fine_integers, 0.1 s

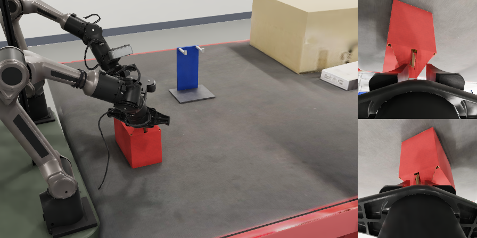R 252 -173 147, 33 57 -75, -86 51 2, 26. L 261 24 157, 25 -66 -70, 94 35 1, 27. Camera -63 -1136 692, 35 81 -47, 92 -40 0
25234,-17348,14653,-12186,21602,4784,2607,26061,2431,15741,13929,19877,-5673,2733

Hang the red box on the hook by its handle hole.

25228,-19561,15751,-12350,21452,4671,2621,25255,1591,18250,14844,19445,-6137,2758
